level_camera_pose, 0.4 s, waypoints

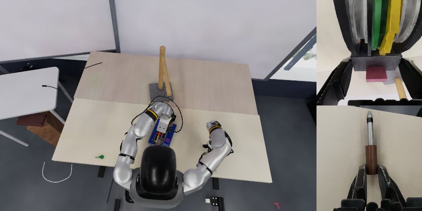R 319 1014 250, 7 89 -44, -100 4 -9, 16. L 70 943 439, 9 97 23, -94 1 35, 63. Camera 1041, 2 87 49, 100 -2 0
R580754312507589456400504491016 L518736360509597523406501535063

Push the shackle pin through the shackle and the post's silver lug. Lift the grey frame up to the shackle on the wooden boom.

R580748312506589454400503493004 L518731359509597523407500537047
